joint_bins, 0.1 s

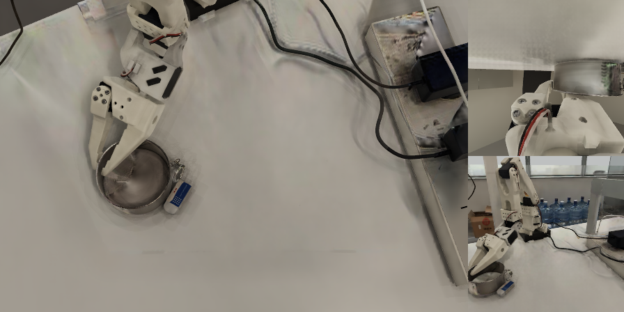R joints 56 34 59 -68 -87, 138 -216 29, 52 -75 -40, 82 57 0, 5. Camera 355 -151 663, -23 11 -97, 43 90 0

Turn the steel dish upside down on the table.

126 107 133 145 132 0
